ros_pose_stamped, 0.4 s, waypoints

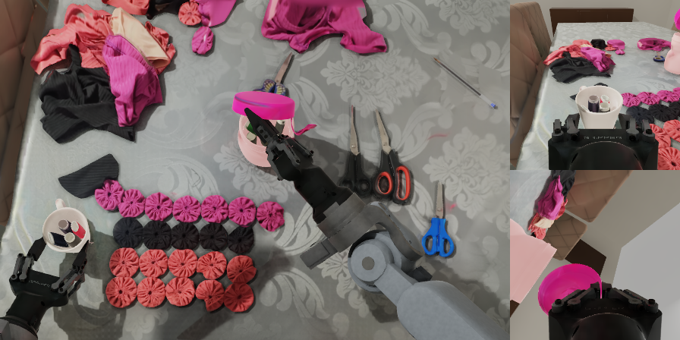R 542 16 198, 67 72 15, -50 29 81, 4. L 360 301 42, 88 -16 -44, -18 -98 0, 63. Camera 147 -26 1137, 31 3 -95, 9 -100 0
right_pose: {position: {x: 0.5425, y: 0.0164, z: 0.1976}, orientation: {x: 0.046, y: 0.649, z: 0.592, w: 0.476}}
right_gripper: {position: 0.0036}
left_pose: {position: {x: 0.3603, y: 0.3009, z: 0.0422}, orientation: {x: 0.845, y: -0.073, z: 0.527, w: 0.048}}
left_gripper: {position: 0.0630}

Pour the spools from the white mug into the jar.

right_pose: {position: {x: 0.5396, y: 0.0143, z: 0.1898}, orientation: {x: 0.042, y: 0.647, z: 0.589, w: 0.482}}
right_gripper: {position: 0.0000}
left_pose: {position: {x: 0.3606, y: 0.3001, z: 0.0444}, orientation: {x: 0.845, y: -0.074, z: 0.527, w: 0.049}}
left_gripper: {position: 0.0221}
